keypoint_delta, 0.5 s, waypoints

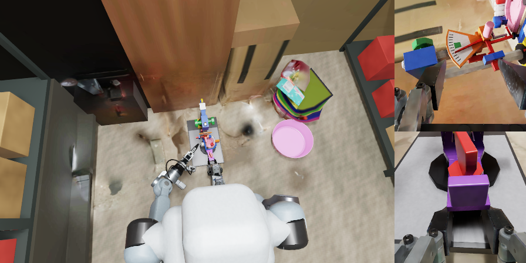R 64 1464 341, -19 46 87, 98 0 22, 30. L -24 1292 373, 59 13 80, -25 97 3, 55. Camera 1493, -1 94 34, 100 1 0

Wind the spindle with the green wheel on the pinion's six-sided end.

R488500497519500504491500496 L500500500499504500501496500
